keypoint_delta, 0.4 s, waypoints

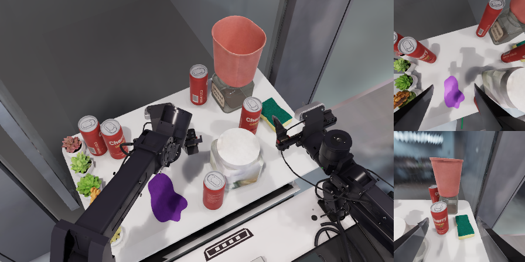R 250 849 583, -41 14 90, 91 -6 42, 87. L -82 840 480, -12 84 53, 98 1 21, 80. Camera 1035, 0 85 53, 100 0 0

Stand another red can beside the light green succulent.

L535505474521506482508505503
